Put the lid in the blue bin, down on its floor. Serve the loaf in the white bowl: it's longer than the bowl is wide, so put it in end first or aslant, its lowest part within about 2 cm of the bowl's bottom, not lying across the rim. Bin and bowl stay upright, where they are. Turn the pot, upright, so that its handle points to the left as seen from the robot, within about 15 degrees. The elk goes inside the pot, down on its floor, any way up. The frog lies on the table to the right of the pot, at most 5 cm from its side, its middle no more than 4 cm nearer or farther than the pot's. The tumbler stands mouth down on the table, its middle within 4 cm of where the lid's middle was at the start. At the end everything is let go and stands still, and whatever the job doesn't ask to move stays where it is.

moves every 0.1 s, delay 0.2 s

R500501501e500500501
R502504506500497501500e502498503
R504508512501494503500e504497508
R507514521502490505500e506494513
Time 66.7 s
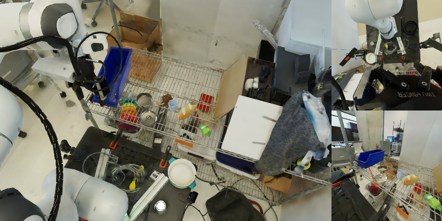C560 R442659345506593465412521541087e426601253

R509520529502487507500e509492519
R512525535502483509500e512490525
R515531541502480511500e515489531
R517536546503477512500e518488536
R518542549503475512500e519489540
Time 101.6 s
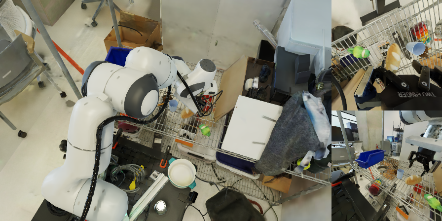C560 R532762408488599508428486568081e470625337

R503501508503501499500
R503501507502501499500
R502501507
R502501506
R501501504
R501501502
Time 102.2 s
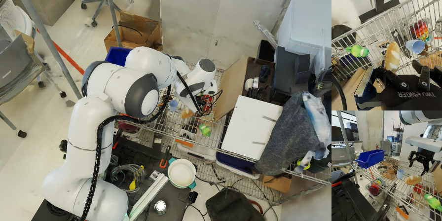C560 R532762409489599509429486569081e470626338

hold
hold
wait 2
R503511501497502497500
R504523504494504494500
R505536505492504492500
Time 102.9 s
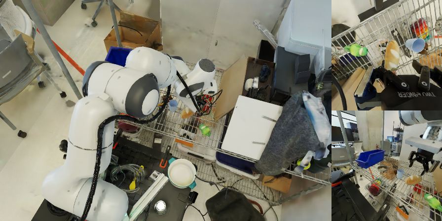C560 R532762410490599510430486570081e470628339

R506546506490504490500
R506548504491502491500
R508546502493501493500
R509535500495499495500
R510525499497499496500
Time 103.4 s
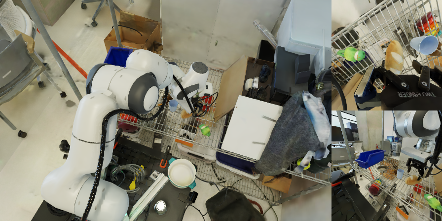C560 R532777412496600503433495574081e469636345

R509513500498499497500
R507505501499499497500
R505500501
R505498500
R504498499
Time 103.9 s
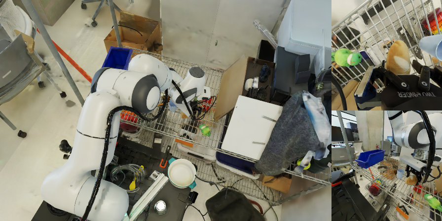C560 R533784412498600501433498574081e470642349

R503498498
R503498498
R503498498
R502498498498499499460
R501499498499499499460
R500499499499499499460
R499500499499499500460
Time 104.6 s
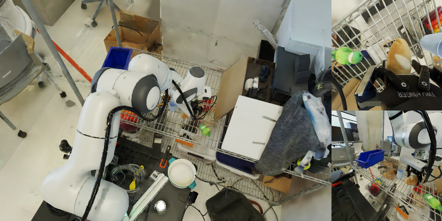C560 R534784412499600501433499574069e470642349

R499500499499500500460
R499501498499500500460
R499501498499500501460
R499501498499500501460
hold
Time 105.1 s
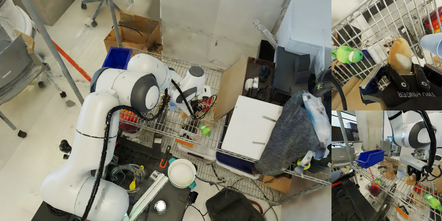C560 R534784412500600501432500574052e469642349

hold
hold
hold
R500493501
R500486501
R500476501
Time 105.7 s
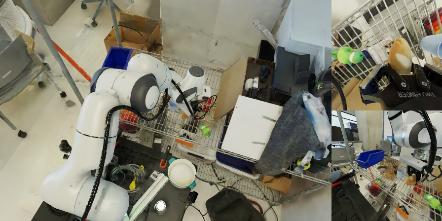C560 R534784412500600500432500574052e469642349

R499467501
R497462501
R495460500
R494469498
R493480495
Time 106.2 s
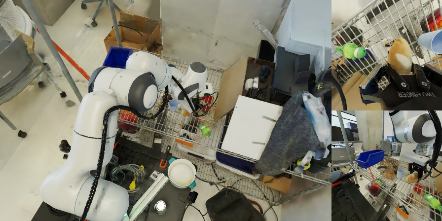C560 R536776413500600499432500574052e468640348

R493488493
R493493492
R493494493
R493493494
R494493495
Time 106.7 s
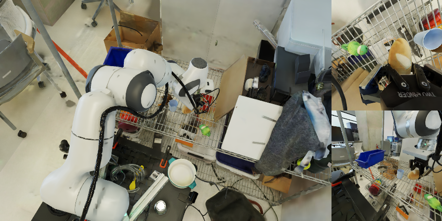C560 R536773413500600499432500574052e467637347

R496493497
R498495498
hold
hold
R502503502
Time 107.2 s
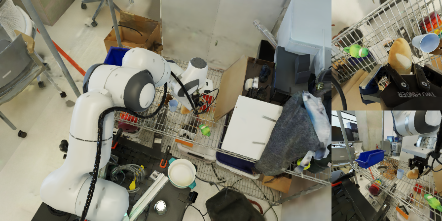C560 R534771411499600500433499574052e467634346

R502503502
R502503503
R502503502
R502503502
R502503502
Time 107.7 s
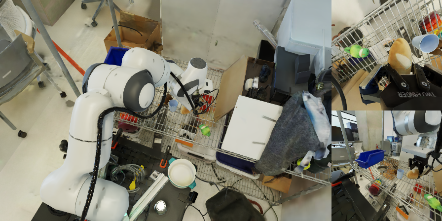C560 R534770411499600500433499574052e467634345

R501503502
R501503502
R501502502
R501501502
R501501502
R501500503
R501500503
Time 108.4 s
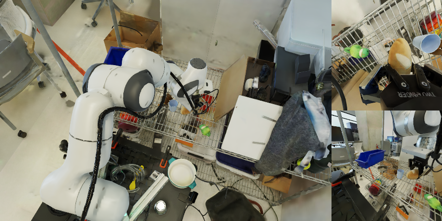C560 R534771411499600500433500574052e467634345

R500489500
R500478496500498501490
R497474482497494503490
R494470468495490506490
R490472454492488508490
R487475446491486510490
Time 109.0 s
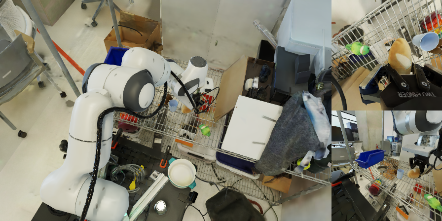C560 R535768411500600499429501571052e467632344

R485478442491486510490
R484479441491485510490
R483479440490485510490
R482479441490485510490
R482479442490485510490
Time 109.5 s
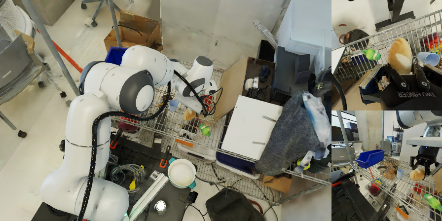C560 R534762394493599486417502556052e467626339

R482479442490485509490
R483479442490485508490
R483479442490485508490
R482479442490486508490
R481479443490486507490
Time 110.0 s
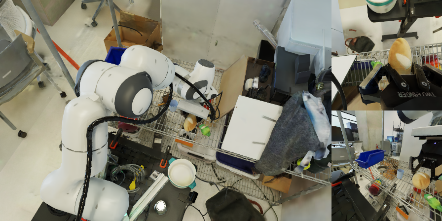C560 R532758377490595471408502539052e466621335

R481478443489485506490
R480478444489485506490
R479478444489485506490
R479479444489485505490
R480479444489486505490
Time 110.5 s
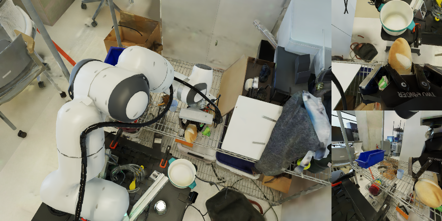C560 R530754359493589456402502520052e464616330

R479480444489486504490
R479480444489486504490
R479480444489485504490
R479480444489485503490
R479480444490486503490
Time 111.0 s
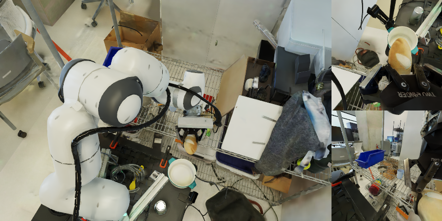C560 R528749342502581442400502501052e461611324

R479481444490486503490
R478483444490486502490
R478493447490487501490
R478503450491488500490
R479518462493492500490
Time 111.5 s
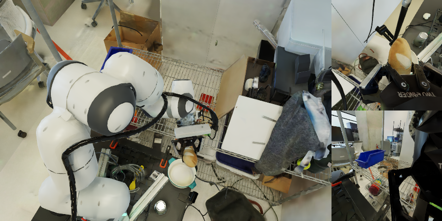C560 R526745324514571432402500480052e459606319

R482527475497495500490
R486527485499497499490
R491526490
R493524494
R493521495
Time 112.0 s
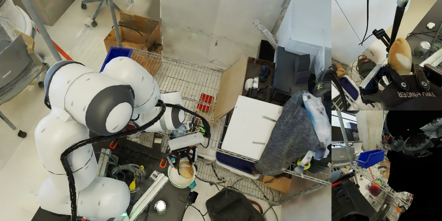C560 R522752316521568429404499471052e458607320

R493518496
R493515497
R494513498
R494512498500503500490
R495512499500504500490
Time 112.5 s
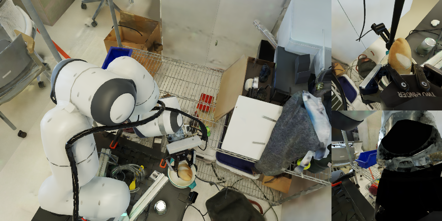C560 R521758315523567429405499469052e458610325

R495510498500504500490
R495509498500504500490
R494507498501504500490
R494506498501504500490
R494504497501504500490
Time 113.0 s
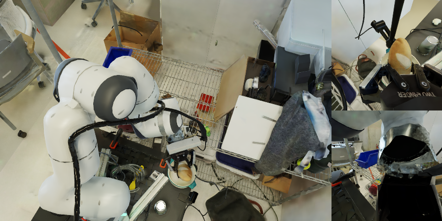C560 R522760316523566429405499468052e458612328

R494504497501504500524
R494503497501504500524
R494503497501504500524
R494503497501504500517
R496502498501503500509
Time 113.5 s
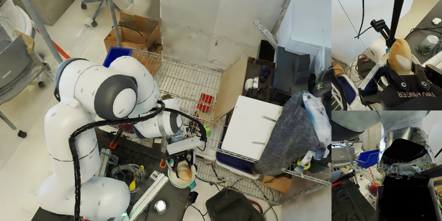C560 R521761316522566429405499470067e458613329

R497501498
R498500499
hold
hold
hold
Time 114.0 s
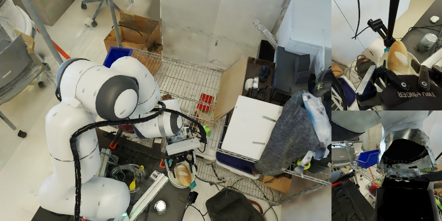C560 R520762315520567429404499472076e459612328

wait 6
R497491508
R494483517
R491475529500499500500
R490469537499498500500
R489470544498495500500
R489473547497494500500
R490481548496491500500
R491488549495490500500
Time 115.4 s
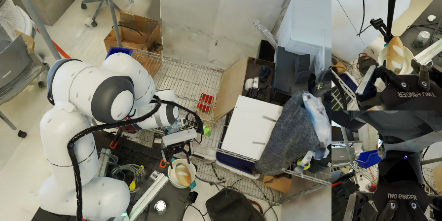C560 R516755327522568430405501470076e456610326

R492495549495488500500
R494501549494487500500
R496505549493486499500
R497507549492486499500
R497508550492486498500
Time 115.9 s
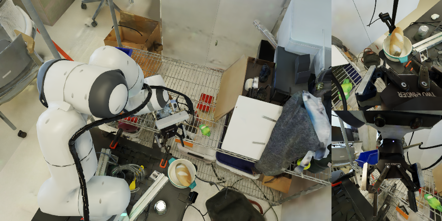C560 R512753345532568434409501458076e451611329

R498508550492485498500
R498508551492485498500
R499507551492485497500
R500507552492485497500
R501507553492484496500
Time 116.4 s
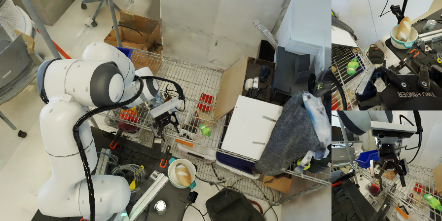C560 R508757362542566438417501444076e447618337

R501507553493484496500
R500507553493484496500
R500506553493484496500
R499506554493484495500
R499506554493484495500
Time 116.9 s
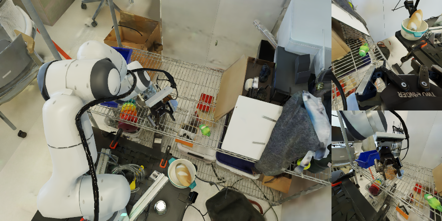C560 R505760379553563444427501432076e442626344

R499507555493484495500
R499507555493484495500
R498507555493484495500
R498507555493484494500
R498507553494485494500
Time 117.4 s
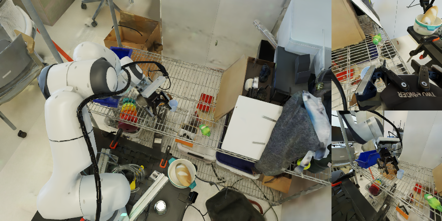C560 R502763397563561452439501421076e438634349

R499505542494488495500
R500504537494489495500
R501503533494490495500
R501501531495491495500
R500501528495492495500
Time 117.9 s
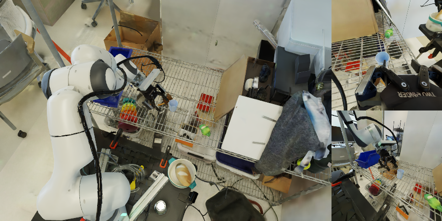C560 R500766411570558460450501414076e435642354

R500500524495493496500
R500500521495493496500
R501499519496493496500
R501499517496494496500
R500499517496494496500
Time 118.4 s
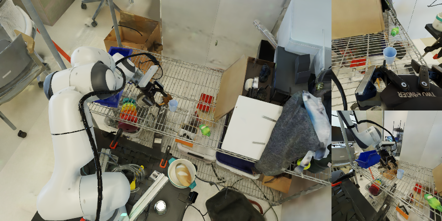C560 R500767417573557463454501411076e434646355

R500499517496494496500
R500499515496494496500
R501499512496495496500
R501498510496496496500
R501497509496496497500
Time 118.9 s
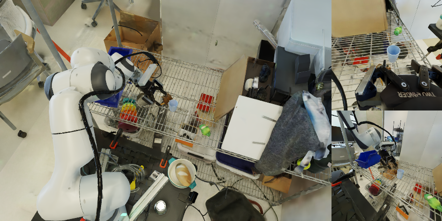C560 R499767420575557465457502410076e434648356

R502497508496496497500
R502497507496496497500
R501498506496497497500
R500499504497498497500
R501499503
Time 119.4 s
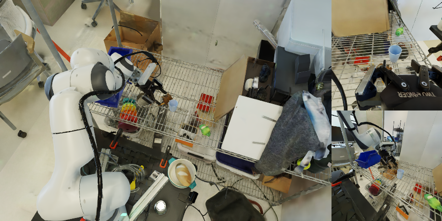C560 R499767421576555466459500409076e433649356

R501499502
R502499501
R503498500
R502498499
hold
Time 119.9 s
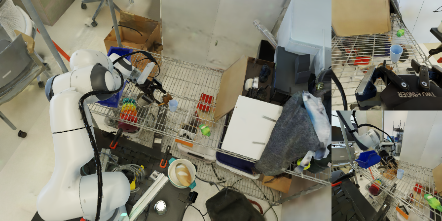C560 R499767423578552466460499408076e433651357

hold
R498500499
R498500499
hold
hold
hold
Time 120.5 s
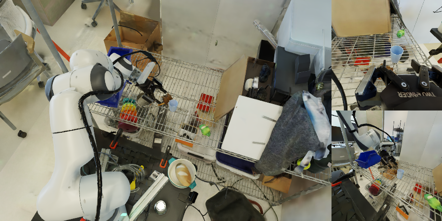C560 R500767423578552466460499408076e433651357

hold
R508506495
R516511491
R525518488
R531525486
R532527487
R531526489
R524522492
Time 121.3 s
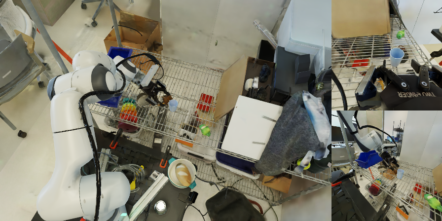C560 R507770419578551464459498409076e434652358

R518518495
R511513498
R506509499
R504507500
R503507501503500501500
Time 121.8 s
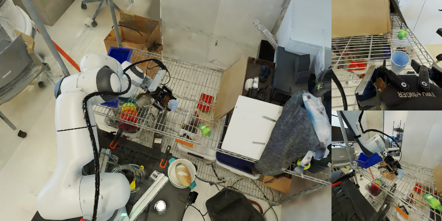C560 R513775416578551464459498409076e437655359

R503507501503500501500
R503507501
R503506500502500501460
R502505499502500501460
R500503499501500501460
R498502500501500501460
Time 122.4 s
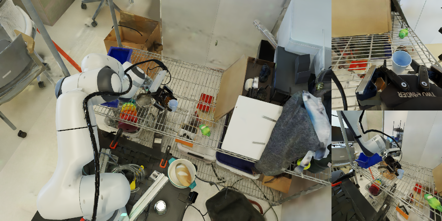C560 R515776416578552465460499408063e438655359

R497500500500500500460
R496500500500500500460
R496500500500500501460
R497500499500501501460
R497500499
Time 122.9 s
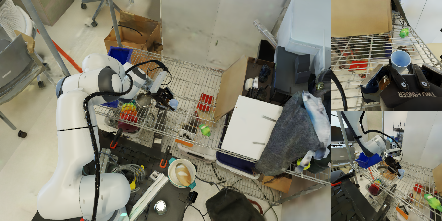C560 R515777416578553466460500408046e438655359

R497500499
R498500499
R498500498
R499492498
R499484498
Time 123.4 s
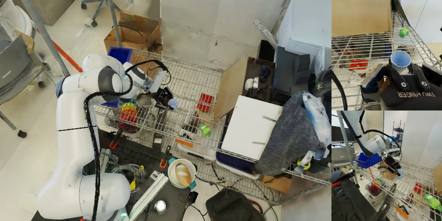C560 R514777417578553466460500408046e438654359

R500474498
R501466497
R502470496
R502477495
R502485494497499499490
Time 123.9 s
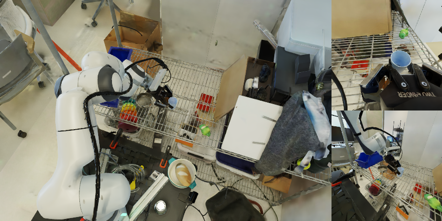C560 R513772418577554466459501409046e439652358

R502490494497499499490
R502493496497499499490
R502494499498498499490
R502495501
R502496502
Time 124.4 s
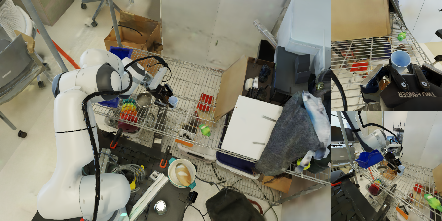C560 R513769416576554465459499409046e438648357

R502497502
R502499502
hold
hold
hold
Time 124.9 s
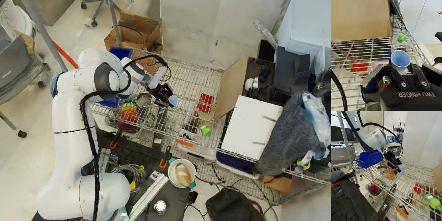C560 R514767416577553466460499408046e438647356

hold
R500502501
R500502501
R500502501
R500502501
R500502501
R501496500502500504490
R502489498503499508490
R505491495506498515490
R506493491508497520490
R507497488509497524490
R506501485509497527490
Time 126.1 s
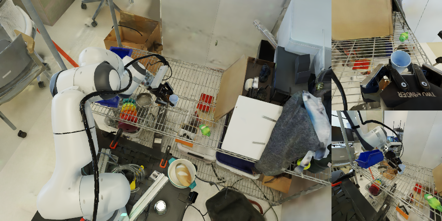C560 R515767417574561471463500407046e441643354

R502503485508497528490
R499504485508497529490
R498504487508497528490
R497503489508497528490
R498503490508497528490
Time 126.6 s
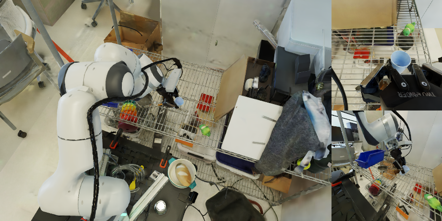C560 R520768413553583482469499405046e454631347

R498503491508497528490
R500503492508497528490
R501502492508496527490
R501502493508496527490
R501502494508496527490
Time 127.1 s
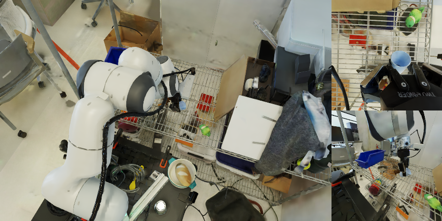C560 R521771409523597492474498403046e470627338

R501503495508496528490
R501504495507496528490
R501506496506496528490
R502507500506496529490
R503511504506496529490
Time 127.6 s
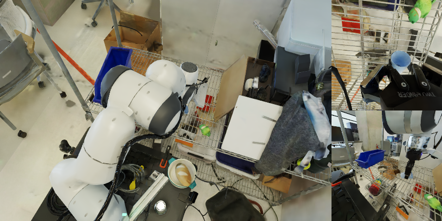C560 R523771404492600500480499402046e487628328

R504514507506496530490
R503519510506497525490
R502522513505499520490
R500523514504499515490
R498518515503500511490
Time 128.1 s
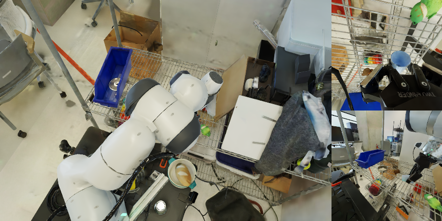C560 R525775400465594503486498401046e499635322

R497513515503500509490
R498510513503501507490
R498508511503501506490
R499505510502501506490
R499503510502501505490
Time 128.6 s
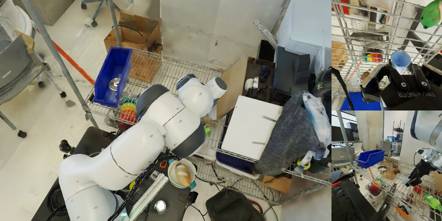C560 R524782402460592503487498401046e503642322

R499502510502501505490
R499502509502501505490
R499502509502501505490
R498502509502501505490
R499502508502501504490
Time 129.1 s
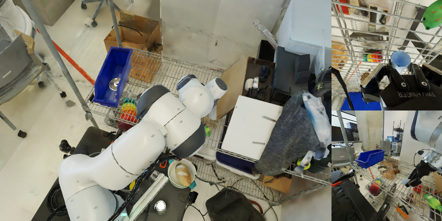C560 R524782402460591504487498401046e504644323

R500502506502501503523
R500502503501501502523
R499502501500500501523
R499501499500500500518
R499498499500500500508
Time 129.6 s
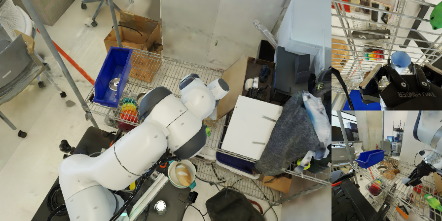C560 R524783404456590506486499401061e505646323

R500496499
R501496499
R501497498
R500497498
R500497498
